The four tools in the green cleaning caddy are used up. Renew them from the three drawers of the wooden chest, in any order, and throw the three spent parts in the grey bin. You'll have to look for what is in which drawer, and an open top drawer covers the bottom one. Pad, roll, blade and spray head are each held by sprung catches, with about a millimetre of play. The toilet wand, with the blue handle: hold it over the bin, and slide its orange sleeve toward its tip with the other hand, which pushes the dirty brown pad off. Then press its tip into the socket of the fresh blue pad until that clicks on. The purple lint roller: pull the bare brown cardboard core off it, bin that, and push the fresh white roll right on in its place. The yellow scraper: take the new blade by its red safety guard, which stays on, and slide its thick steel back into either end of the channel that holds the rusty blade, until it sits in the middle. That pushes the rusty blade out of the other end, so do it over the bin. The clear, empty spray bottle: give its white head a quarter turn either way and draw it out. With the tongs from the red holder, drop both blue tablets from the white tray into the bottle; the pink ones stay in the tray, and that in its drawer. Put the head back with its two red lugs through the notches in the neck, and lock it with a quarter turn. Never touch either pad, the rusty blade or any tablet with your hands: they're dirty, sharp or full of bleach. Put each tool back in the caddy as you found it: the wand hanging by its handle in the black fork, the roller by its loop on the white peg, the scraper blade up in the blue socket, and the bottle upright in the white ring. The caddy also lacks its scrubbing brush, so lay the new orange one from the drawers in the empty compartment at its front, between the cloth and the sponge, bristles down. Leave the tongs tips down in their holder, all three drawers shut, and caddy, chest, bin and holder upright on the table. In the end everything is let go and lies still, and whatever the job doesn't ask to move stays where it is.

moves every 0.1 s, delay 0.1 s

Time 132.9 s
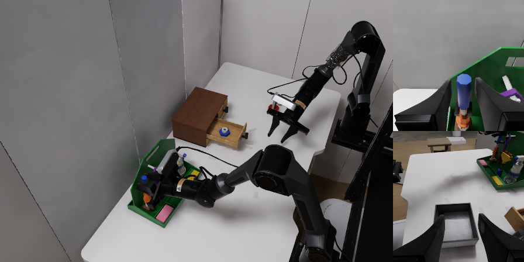C546 R567728462441543432423495563046 L455724415412527540541500591032

L501504500
L501502500
hold
hold
hold
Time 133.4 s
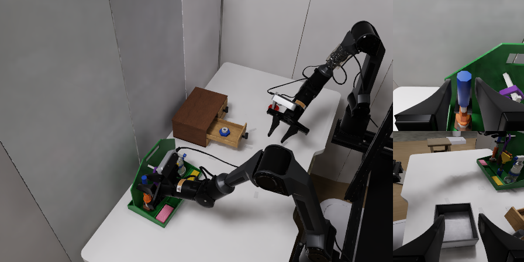C546 R567728462441543432423495563046 L455725415413529540542501591032

hold
L500500500500500500483
L500500500500500500483
L500500500500500500491
hold
hold
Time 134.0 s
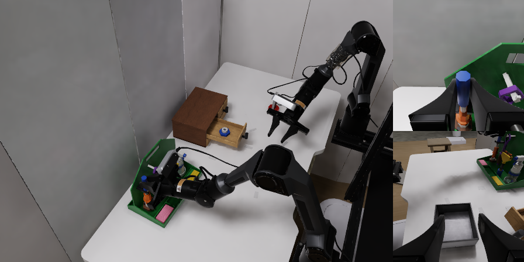C546 R567728462441543432423495563046 L455725415413529540542501591016

hold
L500500500500500500492
L500500500500500500492
L500500500501500500493
hold
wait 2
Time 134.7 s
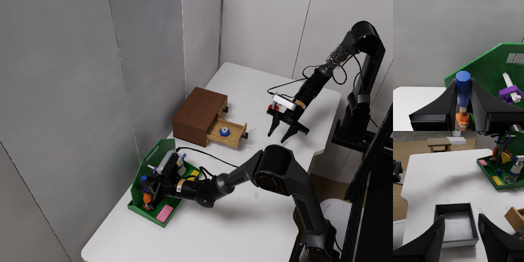C546 R567728462441543432423495563046 L455725415413529540542501591016

hold
L500494500
L501488501
L501487501
L500486501
L499487500
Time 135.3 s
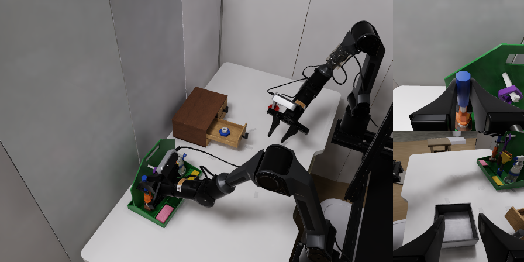C546 R567728462441543432423495563046 L455725415413531540542500591016

L499488500
L505488498
L510487495
L517489491
L521490489
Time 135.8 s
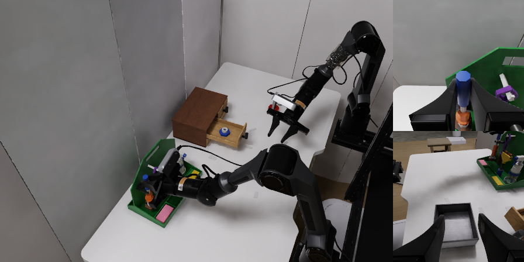C546 R567728462441543432423495563046 L457723414414531540542500591016

L526489502500504502490
L530488516501507503490
L526488520501508503490
L528489528501509504490
L529489531501510504490
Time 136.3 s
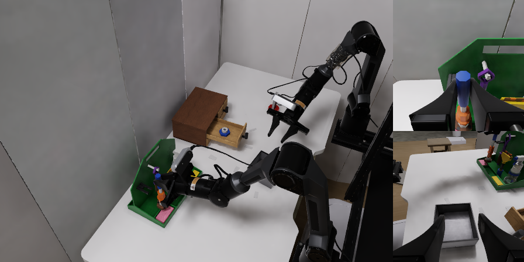C546 R567728462441543432423495563046 L467722416416532544547500588016

L531489535502511503490
L522490525501508503490
L524490524501509503490
L528490526501510503490
L534490531502511503490
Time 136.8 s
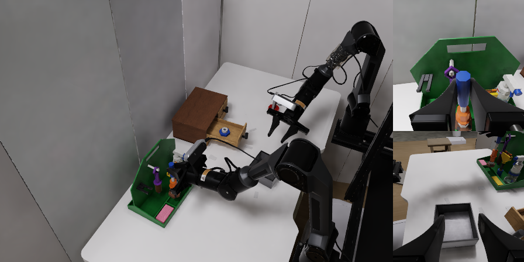C546 R567728462441543432423495563046 L477721427422531555558501582016

L525491524502508503490
L526491522502508503490
L530490523502509503490
L536490527502511503490
L527491520502509503490
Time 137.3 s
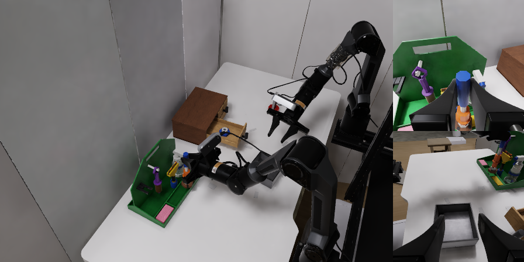C546 R567728462441543432423495563046 L489720437430530564568501574016

L529491519502509503490
L533491520502510502490
L540491523502512502490
L529491517502509502490
L530491516502509502490
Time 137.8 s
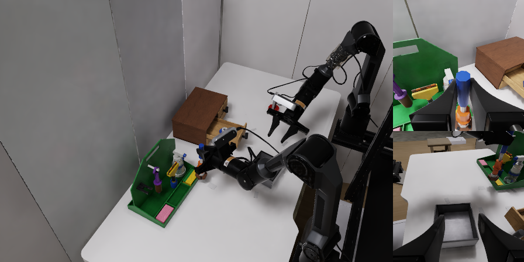C546 R567728462441543432423495563046 L502719446439530573577501564016

L535491516503510502490
L542491519503511502490
L531492514503509502490
L532492513503509502490
L536491512503510502490
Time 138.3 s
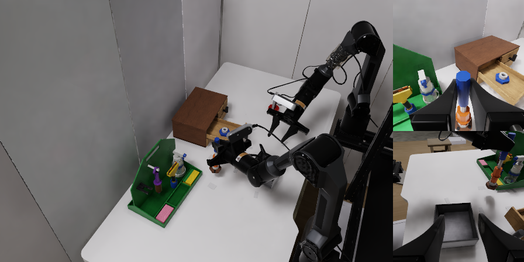C546 R567728462441543432423495563046 L514719452449529581584501554016

L544491515503512502490
L532491511502509502490
L533492509502509502490
L538492508503510502490
L545493509503512502490
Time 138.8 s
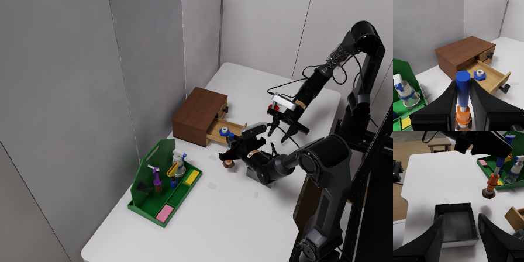C546 R567728462441543432423495563046 L528718456459528587591501542016

L533493507503509502490
L533492505503510502490
L538492504503511502490
L544492504503512501490
L535492503503509501490
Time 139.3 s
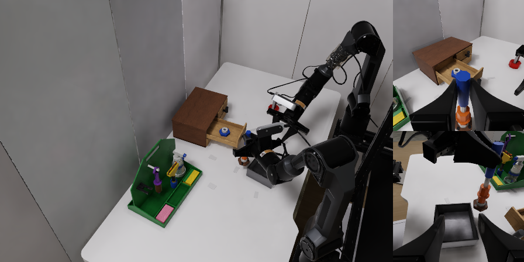C546 R567728462441543432423495563046 L543718459472527592596501529016

L529492501503508501490
L526493500503507501490
L524493499503507501490
L522493499502506501490
L519493499502505501490
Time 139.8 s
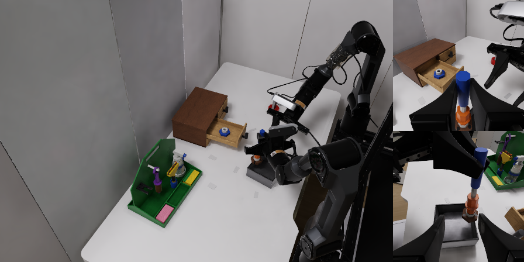C546 R567728462441543432423495563046 L554717460482526595598501518016

L516494499502504500490
L513495498502504500490
L512496498502504500490
L513495499502504500490
L514494499502504501490
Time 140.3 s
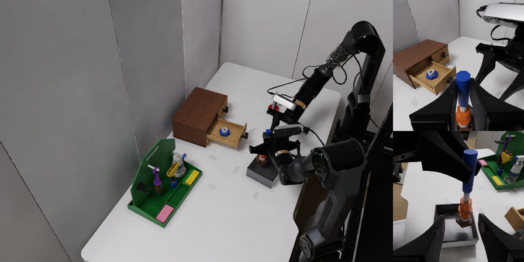C546 R567728462441543432423495563046 L559717460487526596599501514016

L510494499503502501490
L507495499
L504495499
L502495499
L502496499
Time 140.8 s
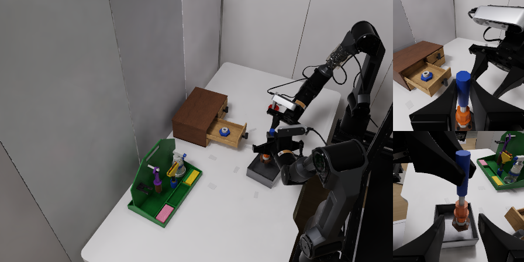C546 R567728462441543432423495563046 L562716460489525596599501511016

L502496499
L501496499
L500497499
L500497499
hold
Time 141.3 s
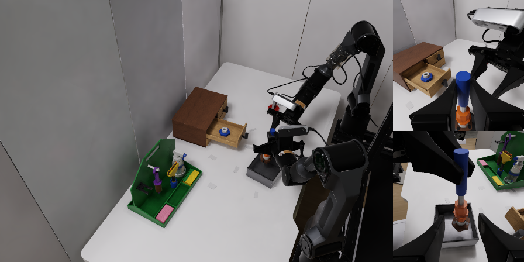C546 R567728462441543432423495563046 L562716460489524597599501511016

hold
hold
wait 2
R492506491
R486511484
R486510486
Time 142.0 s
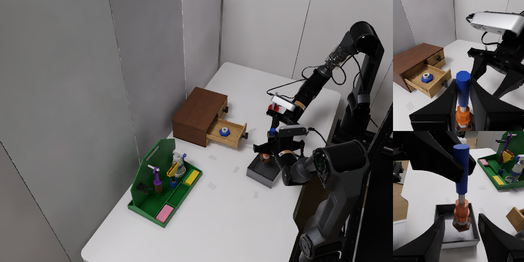C546 R566730460442543431422496563046 L562715459489523597599501511016

R485509488
R486507488
R487507488
R490505492
R494503496
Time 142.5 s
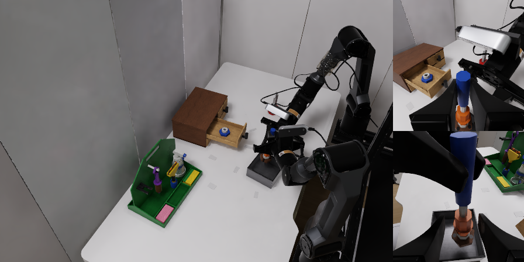C546 R561734455442543431422496563046 L562715459489523597599501511016

R497501499
R498500500500501501484
R498500500500501501484
R499500500500500501493
hold
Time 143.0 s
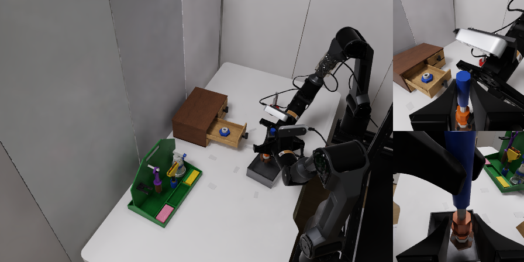C546 R560734455441543432423496564031 L562715459489523597599501511016

hold
hold
R500499499500500501482
R500499499500500501482
R500499499499500500491
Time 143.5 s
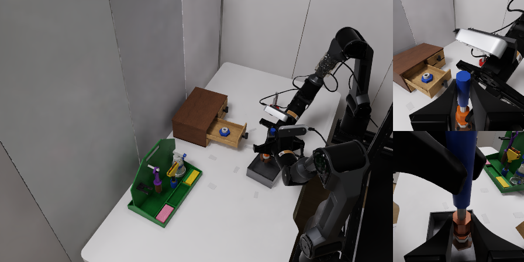C546 R560734454441543432423495564022 L562715459489523597599501511016

R500499499499500500492
R500499500499500500492
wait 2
R500503500
R500506500
R500506501
R500507501
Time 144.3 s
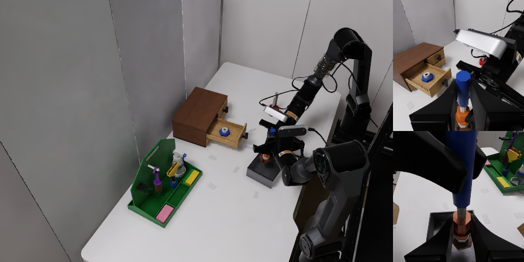C546 R560735454441542431423495563022 L562716459489524596599502511016

R501509502
R501511503 L501498501
R501512503 L501497502
R502510503 L501497502
R502509503 L501496502
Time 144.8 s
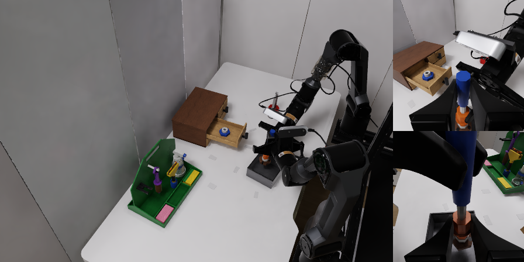C546 R560736453441540430423496563022 L562716459489525596599503511016

R502508504503501499490 L501496502
R502508504503500499490 L501496502
R502508504503500499490 L501496502
R502507504503501499490 L501496502
R502507503503500499490 L501496502
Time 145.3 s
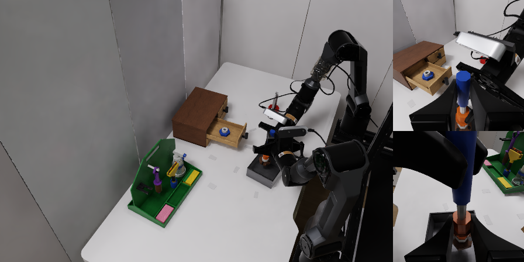C546 R560737454441541430423495563022 L562716459489525596599502511016

R501503502
hold
hold
hold
R500498500500500499514
